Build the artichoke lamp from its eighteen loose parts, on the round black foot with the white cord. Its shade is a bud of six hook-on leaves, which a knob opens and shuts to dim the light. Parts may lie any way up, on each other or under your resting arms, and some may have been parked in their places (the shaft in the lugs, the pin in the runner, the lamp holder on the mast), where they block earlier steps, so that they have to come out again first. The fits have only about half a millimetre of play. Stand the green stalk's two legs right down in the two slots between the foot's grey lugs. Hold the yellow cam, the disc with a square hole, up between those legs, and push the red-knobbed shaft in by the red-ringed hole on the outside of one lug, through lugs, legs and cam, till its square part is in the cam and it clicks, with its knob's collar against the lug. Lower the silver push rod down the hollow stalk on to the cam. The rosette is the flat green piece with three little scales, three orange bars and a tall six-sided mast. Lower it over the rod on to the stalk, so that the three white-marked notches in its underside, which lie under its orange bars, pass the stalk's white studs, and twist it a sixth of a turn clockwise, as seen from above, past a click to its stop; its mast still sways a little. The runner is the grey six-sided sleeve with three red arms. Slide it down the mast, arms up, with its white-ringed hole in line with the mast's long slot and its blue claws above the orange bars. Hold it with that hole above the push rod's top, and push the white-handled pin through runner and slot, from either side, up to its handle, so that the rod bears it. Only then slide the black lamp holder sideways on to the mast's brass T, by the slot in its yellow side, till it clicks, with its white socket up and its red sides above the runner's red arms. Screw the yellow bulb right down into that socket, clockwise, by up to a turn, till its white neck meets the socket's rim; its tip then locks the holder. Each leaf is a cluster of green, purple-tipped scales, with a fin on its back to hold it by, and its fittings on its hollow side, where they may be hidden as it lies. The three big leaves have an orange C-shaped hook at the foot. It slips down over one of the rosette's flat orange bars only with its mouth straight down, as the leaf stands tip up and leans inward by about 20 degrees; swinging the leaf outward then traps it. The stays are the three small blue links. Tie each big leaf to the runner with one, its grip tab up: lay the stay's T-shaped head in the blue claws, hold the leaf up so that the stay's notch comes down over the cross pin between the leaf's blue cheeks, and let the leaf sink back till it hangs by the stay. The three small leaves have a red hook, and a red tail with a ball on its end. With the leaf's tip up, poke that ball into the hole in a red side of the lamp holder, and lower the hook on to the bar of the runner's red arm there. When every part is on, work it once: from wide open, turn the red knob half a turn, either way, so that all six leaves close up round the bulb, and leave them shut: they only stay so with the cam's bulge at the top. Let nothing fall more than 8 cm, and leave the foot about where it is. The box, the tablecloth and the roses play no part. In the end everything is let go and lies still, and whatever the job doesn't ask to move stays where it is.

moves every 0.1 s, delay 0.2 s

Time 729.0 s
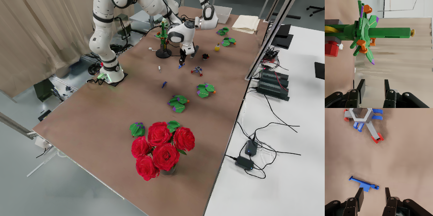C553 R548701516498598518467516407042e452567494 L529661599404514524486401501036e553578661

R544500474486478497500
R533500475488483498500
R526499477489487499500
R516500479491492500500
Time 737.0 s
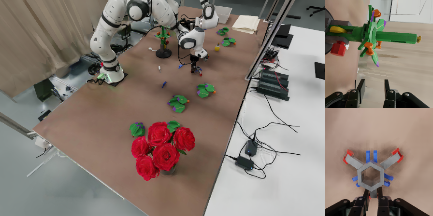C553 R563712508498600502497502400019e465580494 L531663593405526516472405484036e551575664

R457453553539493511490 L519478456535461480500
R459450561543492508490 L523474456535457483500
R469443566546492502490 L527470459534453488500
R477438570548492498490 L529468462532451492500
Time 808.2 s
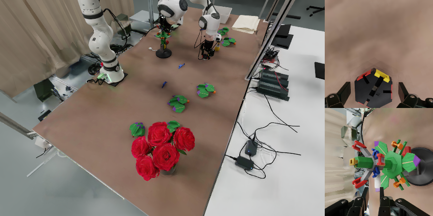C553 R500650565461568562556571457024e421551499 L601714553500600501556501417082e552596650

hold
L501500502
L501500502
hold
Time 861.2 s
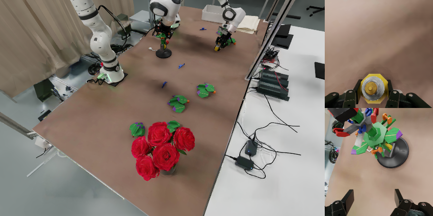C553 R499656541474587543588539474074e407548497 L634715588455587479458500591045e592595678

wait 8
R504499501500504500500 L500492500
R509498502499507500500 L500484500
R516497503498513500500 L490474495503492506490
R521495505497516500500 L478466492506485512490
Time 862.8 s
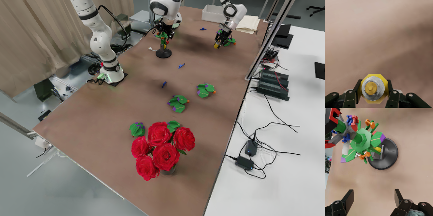C553 R509654541486590542577536448074e407548498 L624703584445580476437479575045e590591678

R551480512502541502500 L441470469523462538490
R552479513504542502500 L443467468525463539490
R551478513506542503500 L446461468527466540490
R551477512508542503500 L447458468528468541490
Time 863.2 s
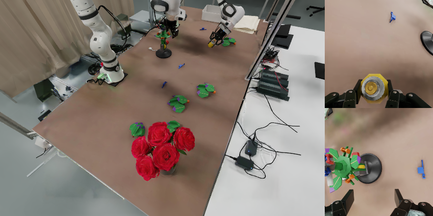C553 R521649542502591541553534423074e408548498 L608696577431566470428443541045e588590677

R550475512510542503500 L450453468529471542490
R550474511512541503500 L452451468530473543490
R548472510514540503493 L455447470532477544490
R547471509515540503493 L457444471533480545490
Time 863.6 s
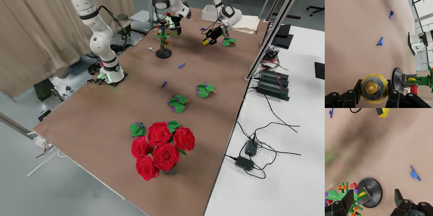C553 R535642544519589541515539409074e409548499 L592683568419545464453412496045e587590675

R544471508516538503494 L461440472533484546490
R541472507516535502500 L465438472533486546490
R537473507516532502500 L470437474533490546490
R534475506516529502500 L474437476533493546490
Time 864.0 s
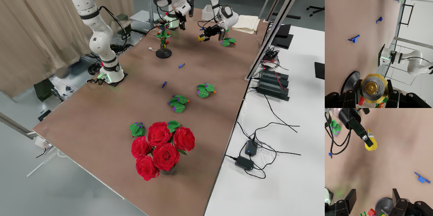C553 R547634545534584541479550416067e411549499 L579667560411521459499410457045e586590675

R530477505516526502500 L480439480530497544490
R528478505516523501500 L485441482527499541490
R526482505515520501500 L491447485523501537490
R525485505514518501500 L496451487520502533490
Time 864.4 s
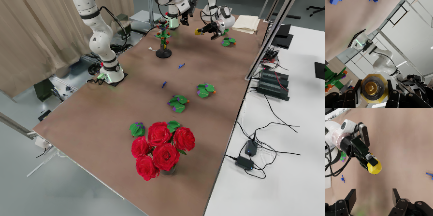C553 R556626545546579540454560434067e412549500 L569648554410495458537443427045e586590674

R523493507511514501500 L501459490515502528490
R522499509509510501500 L504464492512502524490
R519504510507506501500 L507469494508501521490
R517507509505504500500 L508472495506501518490
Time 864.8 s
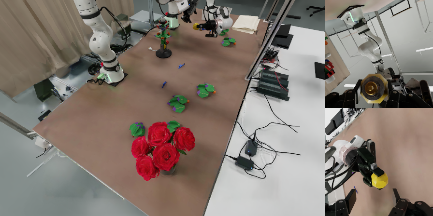C553 R560623546551576540446564445067e414549500 L566639551411483458545466417045e585590674

R513504507504502500500 L510478496503500514490
R510502505504502500500 L511483497500499510490
R508499504504501500500 L511486497498499508490
R507497504503501500500 L511488497497498507490
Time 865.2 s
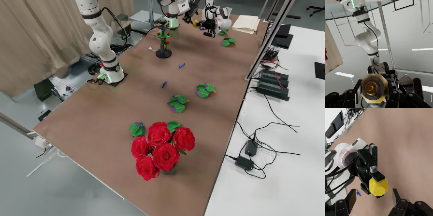C553 R563626547552576540445565448067e417550500 L565635551412478458546477414045e585590674

R506497504503501500500 L511488497497498507490
R506498504503501500500 L511488497497498507490
R505499504503501500500 L511488497497498506490
R505499504503501500500 L511487496497498506490
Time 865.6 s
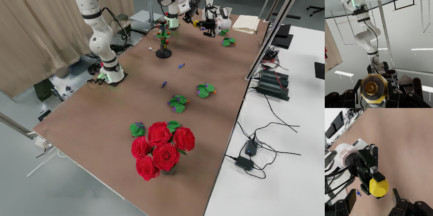C553 R563625547552576540445565448067e417550500 L565635551412477458547478414045e586590674

R505499503503501500500 L511487496497498506490
R505499503503501500500 L510487496497498506490
R505499503503501500500 L510487496497498506490
R505499503503501500500 L510487496497498506490
R505499503503501500500 L511488496497498506490
R505499503503501500500 L511488496497498506490
R505499503 L510490498498499505490
R503500502 L508492498498499505490
R502499502 L508492497498499504490
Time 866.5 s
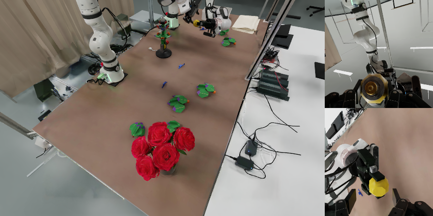C553 R564625548552575541444566450067e418550500 L566634551413475458548478415045e586590674

L507492497498499504490
L507492497498499504490
L507492497498499504490
L507493497498499504490
L507493497498499504490
L507494498498500503490
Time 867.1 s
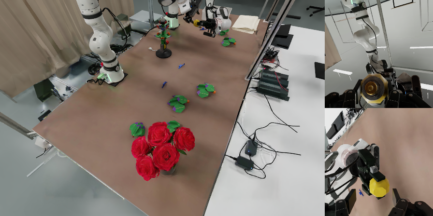C553 R564625548552575541444566450067e418550500 L566634551413474457548478415045e586590674

L506495498498500503490
L506495498
L506495497
L506495497
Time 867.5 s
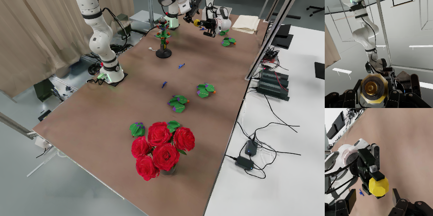C553 R564625548552575542444567451067e418550500 L566634551413473457548478415045e587590674

L506495497
L506495497
L506495497
L505496497
L504497497
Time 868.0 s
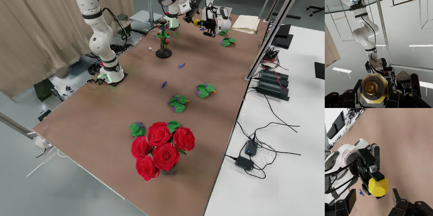C553 R564625548552575542444567450067e418550500 L567633551414472457549478415045e587591674

L503498498
L501499498
hold
hold
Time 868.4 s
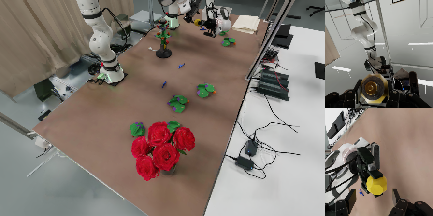C553 R564625548552575542445567450067e418550500 L568632550414471458549478416045e588592674

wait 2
R504507503
R508514507
R511519510501500499500
R512520511
R511517510
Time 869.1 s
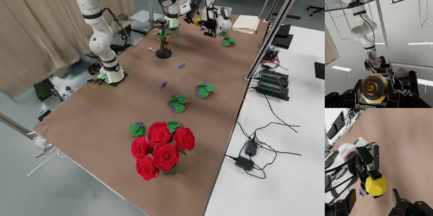C553 R566627549553574542445567450067e420551500 L568632550414471458549478416045e588592674

R509512508
R508508507
R506505507
R506505507
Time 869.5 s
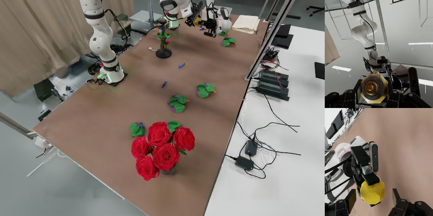C553 R569633551553574542445567451067e425552500 L568632550414471458549478416045e588592674

R505505507
R505506506
R505505505
R503503504
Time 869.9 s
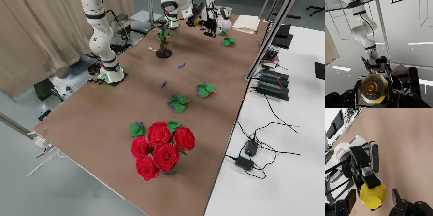C553 R570635553553574542445568451067e428553500 L568632550414471458549478416045e588592674

R502501503
R501500502
R500499502
R500500502
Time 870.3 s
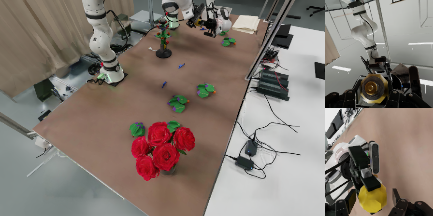C553 R571635553553574542445568451067e429553500 L568632550414471458549478416045e588592674

R500500502
R499500502
R499500502
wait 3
R500500501500500500460
R500500500500500500460
R500500500500500500460
R500500500500500500460
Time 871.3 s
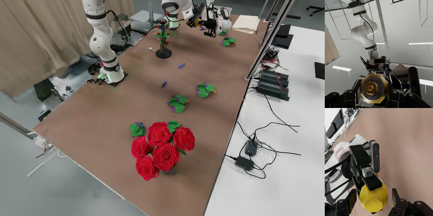C553 R571635554553573543445568451048e429553500 L568632550414471458549478416045e588592674

R500500500500500500460
R500500500500500500460
R500500500500500500460
hold
